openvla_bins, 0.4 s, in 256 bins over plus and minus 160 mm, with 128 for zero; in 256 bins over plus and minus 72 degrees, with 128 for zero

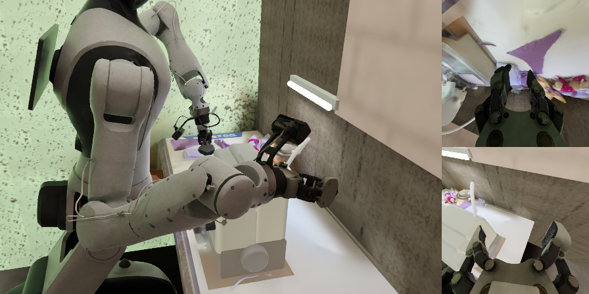R 187 65 735, 77 -1 64, 61 31 -73, 121. L -48 17 1401, 19 96 22, 8 -24 97, 31. Camera 713, 0 -91 -41

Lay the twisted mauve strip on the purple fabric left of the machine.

128 128 128 128 128 128 255 129 160 106 140 179 145 64
